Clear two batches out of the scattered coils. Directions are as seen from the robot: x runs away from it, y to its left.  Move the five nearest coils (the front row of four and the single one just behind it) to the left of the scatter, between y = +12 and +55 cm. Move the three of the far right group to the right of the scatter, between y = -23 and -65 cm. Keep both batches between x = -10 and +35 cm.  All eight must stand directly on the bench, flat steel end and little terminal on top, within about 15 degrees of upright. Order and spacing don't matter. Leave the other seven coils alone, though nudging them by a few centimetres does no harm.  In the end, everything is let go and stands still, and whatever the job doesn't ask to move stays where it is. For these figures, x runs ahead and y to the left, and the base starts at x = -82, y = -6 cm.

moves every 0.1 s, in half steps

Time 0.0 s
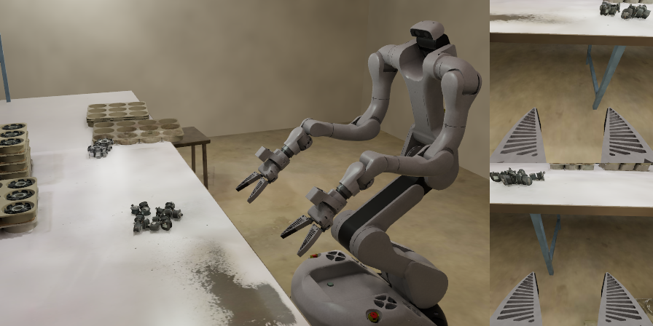C520 R497722755429565473464499593119e637662800 L538724653430566473463498593119e678662695 E500530

R507490503502498501460 L505490509500502500460 B500500501 E497498
R517480505502498501460 L513480516500502500460
R541458512517484507460 L530460538498518493460
R557440518532472511486 L545442556499532487486
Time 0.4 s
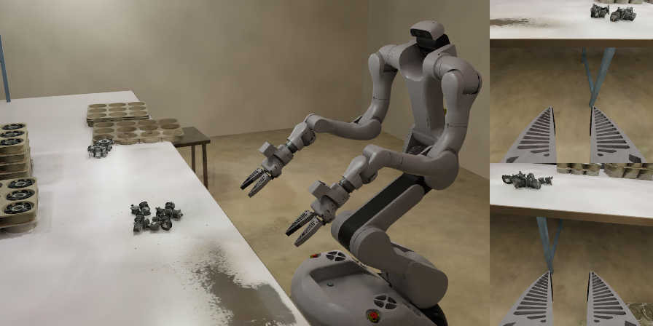C520 R502715755429565472457492590063e638662805 L542717659429568479471499596063e681661691 E500530

R562434529538460508494 L549434549496542483493
R559436530535452503500 L545438543496546483500
R549442534529448498500 L537446527496540488500
R540444529520446493500 L529454518495532491500
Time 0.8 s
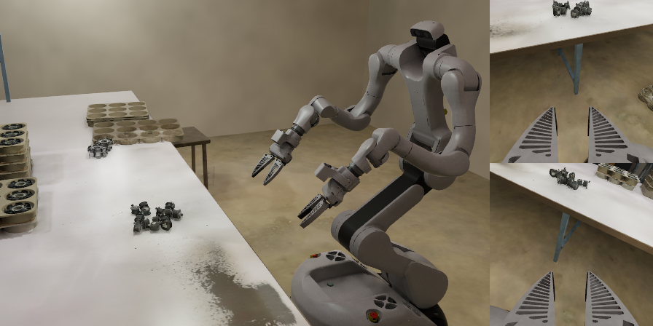C520 R516704758441571462429477567059e631660829 L550706669433574499500501600059e684653672 E500530

R538442528516444491500 L534446533497542492500
R535438531514442492500 L544434547497554490500
R539432526503446486500 L552422542496560494500
R545428528496452477500 L553416545497564497500
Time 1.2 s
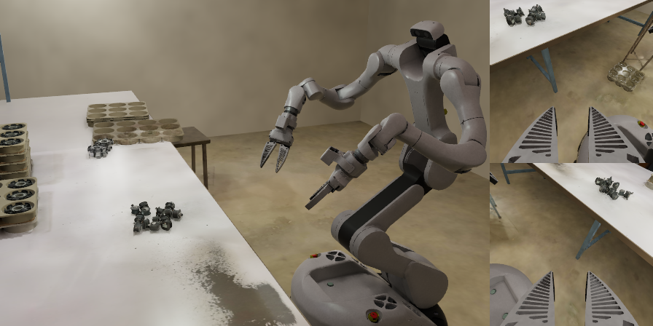C520 R526692761468578446407484533059e616646852 L559693681441577525538499592059e687636653 E500530

R546430526493464474500 L552418544497556501500e520382422
R540432524492474476500 L547422540497544503500e519404447
R528448515494486487500 L534446528497526501500
R515462512497494497500 L521464519497510501500
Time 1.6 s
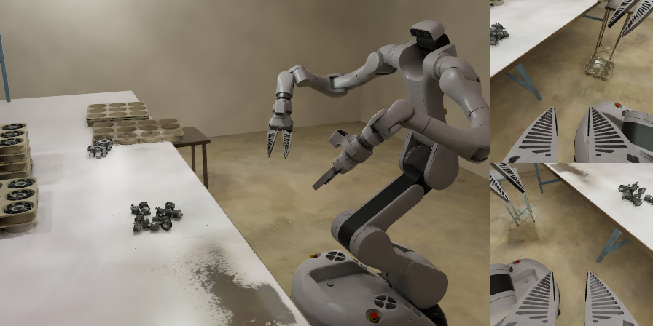C520 R534680765487578439402498518059e609636859 L568680689449577539561500579059e690621643 E500530

R514482503e497480518 L508482512
R508496501e497484514 L504496506
hold
hold
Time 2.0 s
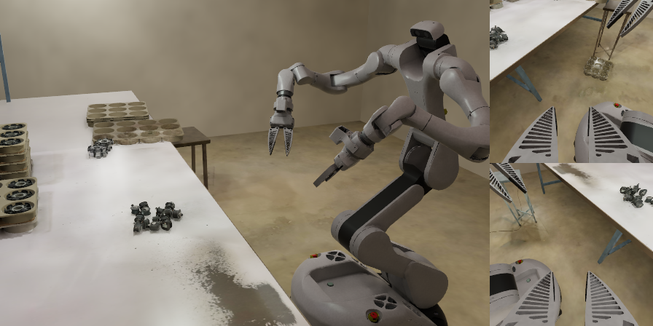C520 R535679766488578438402499517059e608634861 L568679690449577539561501579059e690620643 E500530

B505500500
B510500500
B515500500
B519500500
B520500500
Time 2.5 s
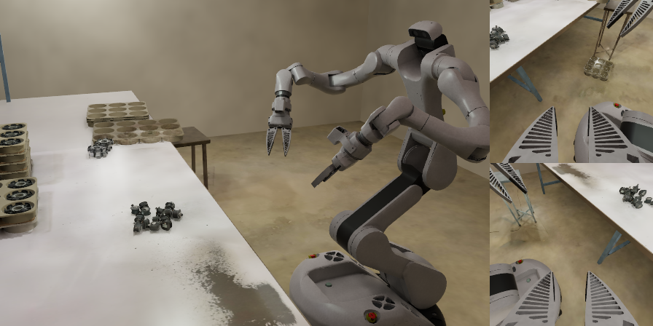C520 R533679764488578438402499517059e606634860 L566679689449577539561501579059e687620642 E500530

B521501500
B521501500
B521501500
B522501500
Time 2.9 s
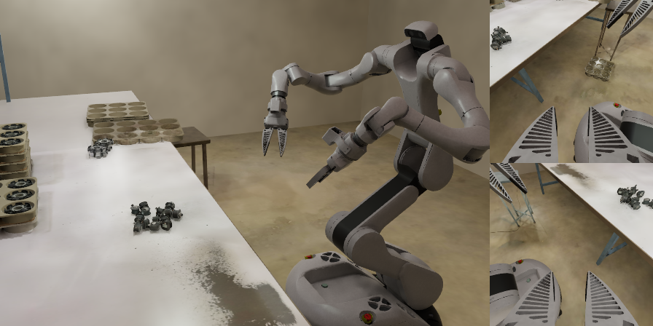C520 R528679763488578438401499517059e602634858 L561679687449577539561501579059e683620640 E500530

B522501500
B522501500
B522501500
B522501500
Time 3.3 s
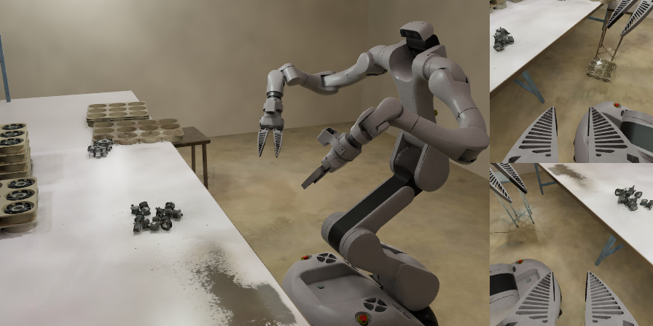C520 R523679761488578438401499517059e597634856 L557679685449577539561501579059e678620638 E500530

B521501500
B521501500
B521501500
B521501500
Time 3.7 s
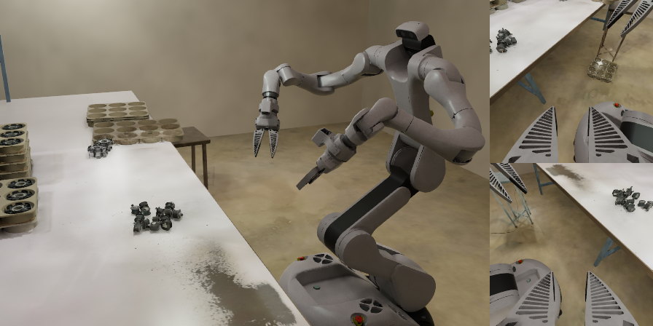C520 R519679759488578438401499517059e592634854 L552679684449577539561501579059e674620636 E500530

B522502500
B522502500
B522502500
B522502500
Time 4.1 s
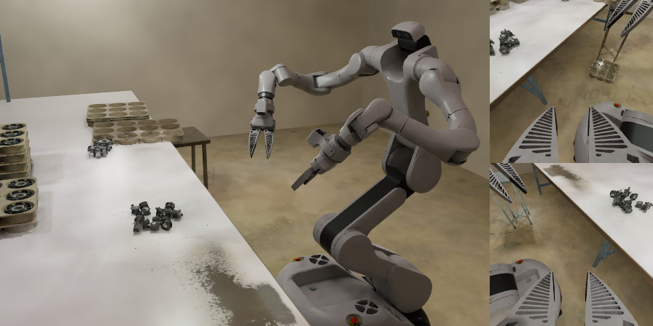C520 R514679757488578438401499517059e588634853 L547679682449577539561501579059e669620635 E500530

B522502500
B521502500
B521502500
B521502500
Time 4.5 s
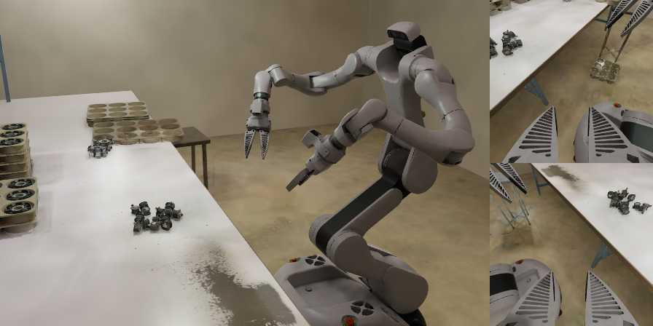C520 R510679755488578438401499517059e583634851 L543679680449577539561501579059e664620633 E500530

B521502500
B522502500
B522502500
B522502500
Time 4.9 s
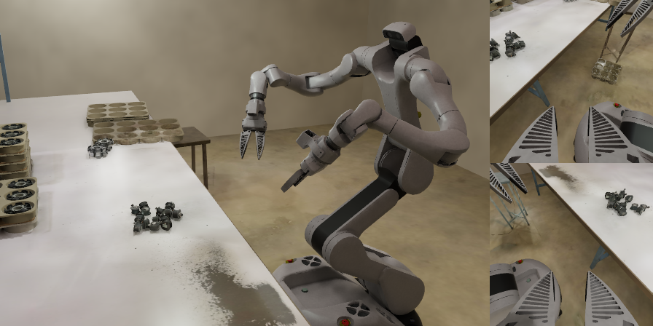C520 R505679753488578438401499517059e579634849 L538679678449577539561501579059e660620631 E500530

B522502500
B521502500
B521502500
B521502500
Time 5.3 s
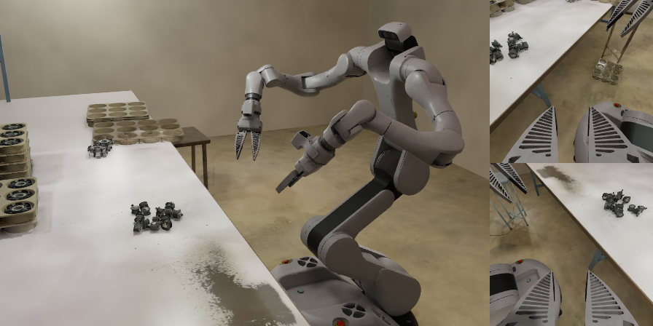C520 R500679752488578438401499517059e574634847 L534679676449577539561501579059e655620629 E500530

B521502500
B522502500
B522502500
B522502500
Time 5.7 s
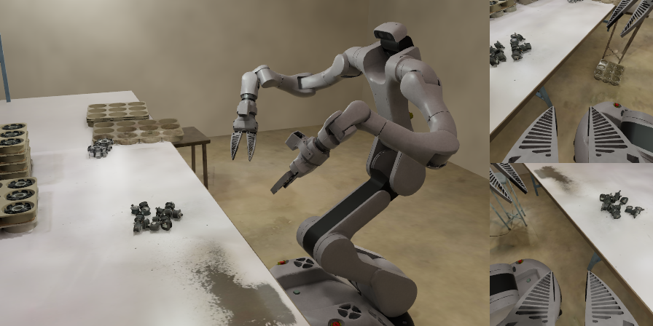C520 R496679750488578438401499517059e569634845 L529679674449577539561501579059e651620627 E500530

B522502500
B522502500
B521502500
B521502500
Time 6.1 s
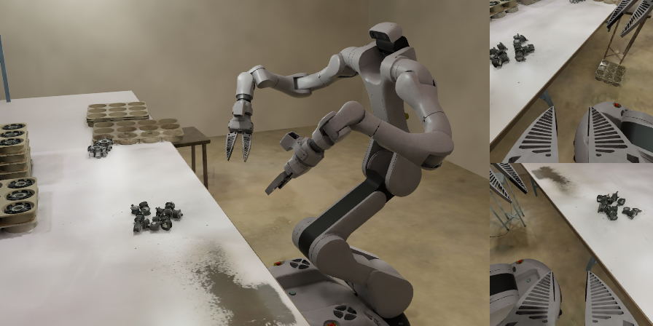C520 R491679748488578438401499517059e565634843 L524679672449577539561501579059e646620625 E500530

B521502500
B521502500
B522502500
B522502500
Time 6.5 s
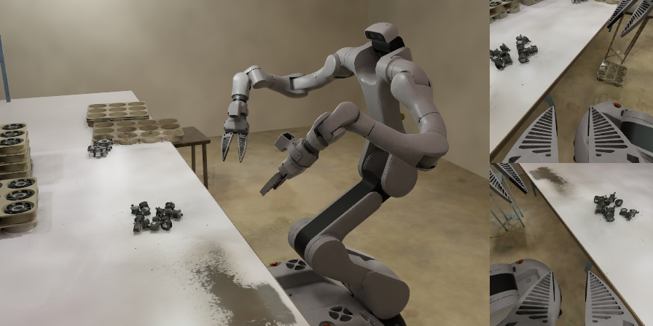C520 R487679746488578438401499517059e560634841 L520679671449577539561501579059e641620623 E500530

B522502500
B522502500
B522502500
B521502500
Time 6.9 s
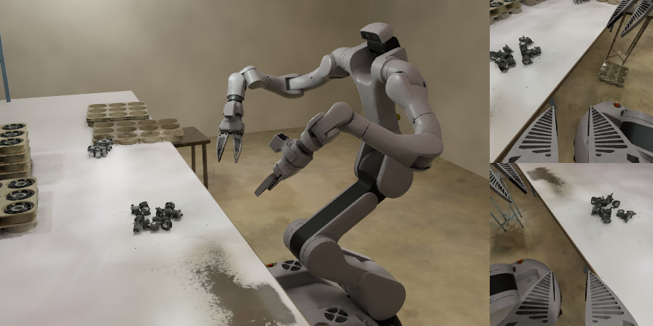C520 R482679744488578438401499517059e556634839 L515679669449577539561501579059e637620622 E500530

B521502500
B521502500
B521502500
B522502500
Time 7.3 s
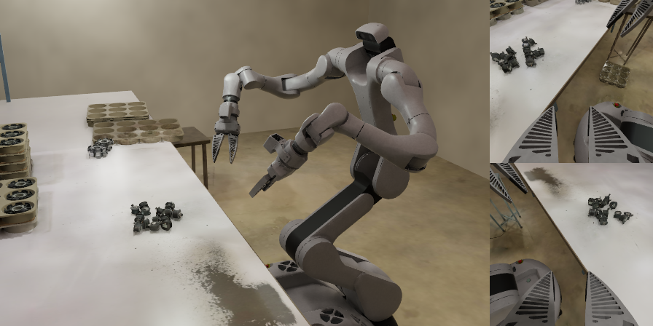C520 R478679742488578438401499517059e551634838 L511679667449577539561501579059e632620620 E500530

B522502500
B522502500
B522502500
B522502500
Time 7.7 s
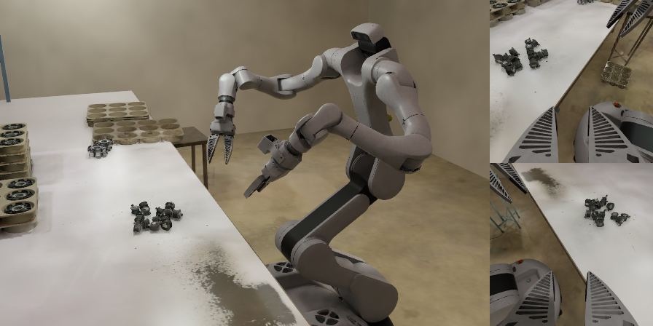C520 R473679740488578438401499517059e546634836 L506679665449577539561501579059e628620618 E500530

B521502500
B521502500
B521502500
B521503500
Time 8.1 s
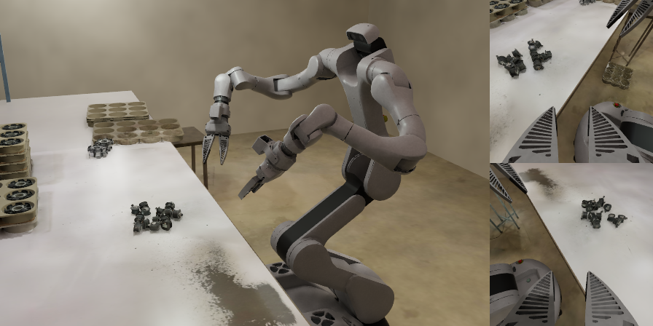C520 R468679739488578438401499517059e542634834 L502679663449577539561501579059e623620616 E500530

B522503500
B522503500
B522502500
B522502500
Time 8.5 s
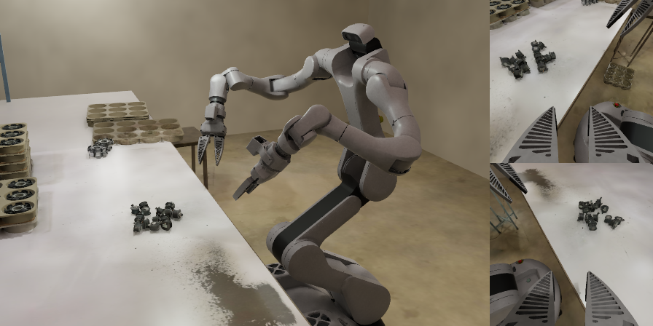C520 R464679736488578438401499517059e537634832 L497679661449577539561501579059e619620614 E500530

B522502500
B521502500
B521502500
B521502500
